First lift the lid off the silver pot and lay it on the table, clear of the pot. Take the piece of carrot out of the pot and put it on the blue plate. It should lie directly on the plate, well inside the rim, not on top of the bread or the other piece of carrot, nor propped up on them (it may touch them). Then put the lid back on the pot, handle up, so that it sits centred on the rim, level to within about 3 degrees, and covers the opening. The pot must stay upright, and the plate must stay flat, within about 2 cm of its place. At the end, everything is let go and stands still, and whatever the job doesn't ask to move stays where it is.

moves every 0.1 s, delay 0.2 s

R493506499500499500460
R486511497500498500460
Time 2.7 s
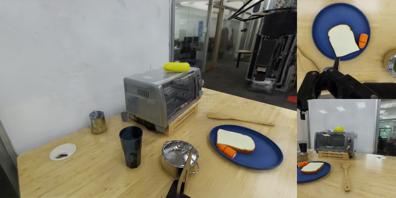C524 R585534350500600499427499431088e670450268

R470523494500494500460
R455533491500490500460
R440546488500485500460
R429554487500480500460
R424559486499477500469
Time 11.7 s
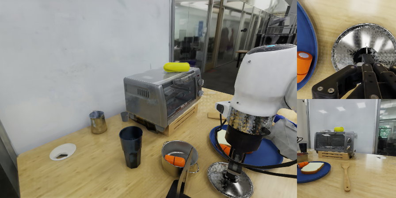C524 R560598320500600500443500418002e634447293

R498509502
R498506503
R498505503
R498504503
R498504503
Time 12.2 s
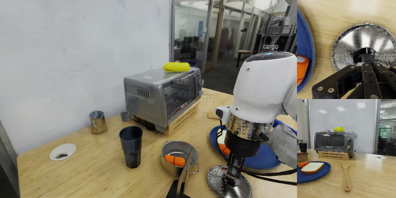C524 R560600320501600500443500418002e631448294

R499504502
R499503501
R499502500
hold
hold
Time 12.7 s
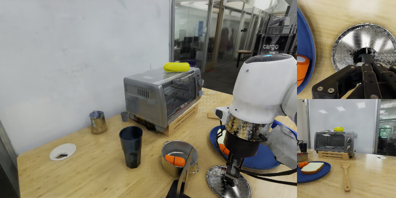C524 R560601321500600500443500418002e630448295

hold
hold
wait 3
R500498500500500500540
R500497500500500500540
R500492500500500500540
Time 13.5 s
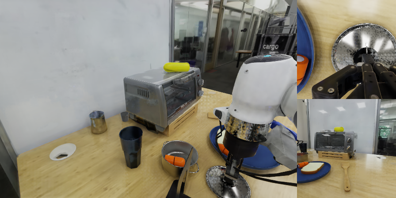C524 R559601321500600500443500418005e630448295

R501487500500500500531
R502476500500500499522
R503466499499500499512
R498452504
R492442508
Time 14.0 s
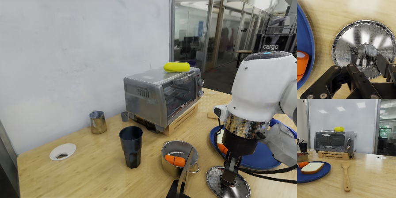C524 R558598322500600501442500418045e632448294

R477445522498495500500
R465451534497492500500
R452469542495484501500
R443485545493478500500
R440502534492476499500
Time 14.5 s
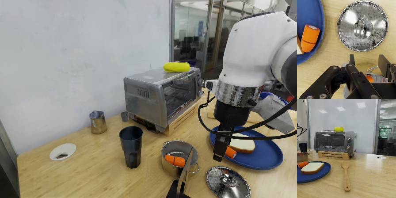C524 R548579331498600502446501416045e636447291

R438514522492477499500
R446519508492481499500
R455518499493485499500
R468513493494490498500
R478507490495492499500
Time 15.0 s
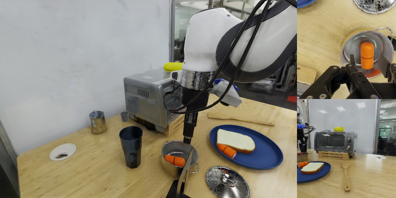C524 R529580341497600497468497405045e624451301

R487503491496495499500
R494500492497496499500
R498499492497497499500
R499499492497497499500
R500499492497497499500
